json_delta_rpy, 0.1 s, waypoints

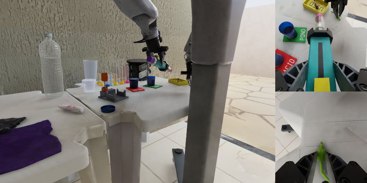R 250 -290 11, -32 39 -86, 77 64 0, 13. L 297 -23 160, 9 -42 -90, -97 -24 2, 40. Camera -316 613 254, 75 -61 -27, -63 -78 -1

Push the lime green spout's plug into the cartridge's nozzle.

{"right": {"position": {"x": 1.1, "y": 0.5, "z": 16.5}, "grip": 0.00}, "left": {"position": {"x": 0.4, "y": -0.8, "z": 0.6}, "rotation": {"roll": -0.2, "pitch": 0.3, "yaw": -0.2}, "grip": 0.00}}
